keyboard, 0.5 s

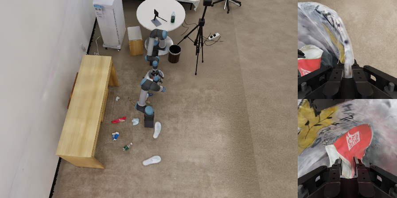R 96 2779 1822, 3 99 -14, -98 0 -20, 21. L 175 2775 1728, 27 88 40, 70 11 -70, 7. Camera 3136, 0 89 45, 100 0 0

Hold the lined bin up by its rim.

R> f25 s1 x21 L> x6
